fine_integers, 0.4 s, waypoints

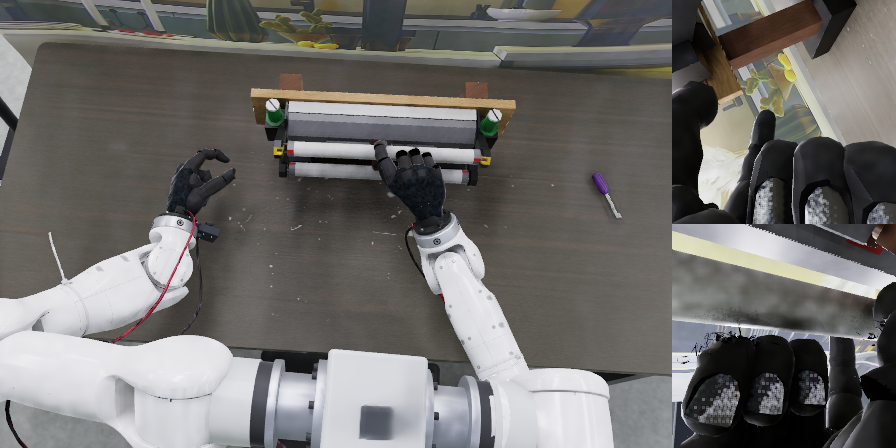R 452 -8 280, 63 72 -30, -37 -6 -93, 21, tips 7 -139 202, 7 -165 192, 2 -128 109, 15 -127 98, 24 -125 89. L 444 276 182, 53 -84 9, 79 45 -42, 34, tips -18 137 193, -9 175 188, -18 123 105, -6 123 92, 0 126 80. Camera -41 48 1253, 34 1 -94, 7 -100 1
45189,-832,27951,-16709,8732,-3253,2092,654,-13855,20188,682,-16487,19245,230,-12832,10936,1513,-12720,9794,2434,-12514,8939,44399,27605,18219,4502,15316,-11524,3374,-1771,13701,19312,-914,17489,18825,-1816,12271,10486,-617,12302,9241,-30,12600,8011

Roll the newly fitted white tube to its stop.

45028,-468,27992,-16583,8529,-3358,0,652,-13918,20166,671,-16508,19258,230,-12832,10936,1508,-12721,9788,2432,-12514,8937,44380,27597,18190,4486,15332,-11515,3644,-1747,13679,19322,-885,17442,18804,-1818,12271,10484,-603,12297,9256,-31,12601,8010
